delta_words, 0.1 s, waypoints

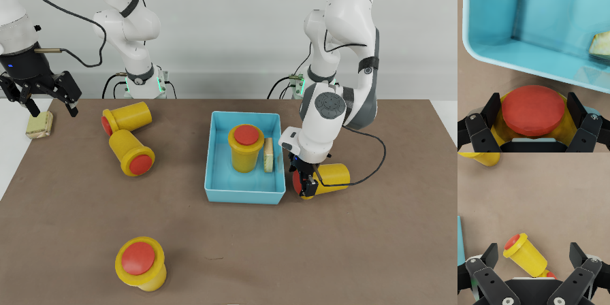R -383 497 465, 6 99 -14, -100 7 6, 88. L 227 814 479, -2 100 0, -22 0 97, 88. Camera 868, 1 81 59, 100 -1 0

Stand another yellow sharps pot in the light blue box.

L left 2 up 2 away 1 tipleft 1
